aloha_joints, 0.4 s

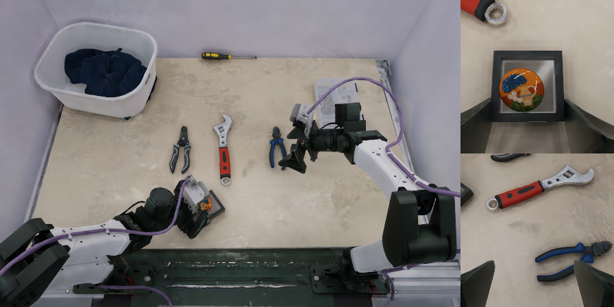R joints 5 84 53 -21 -54 -45, 318 -150 137, 28 84 -47, 95 -33 -1, 87. L joints -45 66 8 26 9 6, 182 87 27, 48 -71 -52, -83 -56 0, 72. Camera -162 15 962, 49 -1 -87, -1 -100 1
[-0.791, 1.146, 0.143, 0.460, 0.154, 0.103, 0.82, 0.096, 1.459, 0.917, -0.363, -0.941, -0.786, 0.99]

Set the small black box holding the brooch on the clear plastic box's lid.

[-0.578, 1.173, 0.522, 0.038, 0.502, 0.346, 0.36, 0.103, 1.463, 0.920, -0.355, -0.938, -0.780, 1.00]
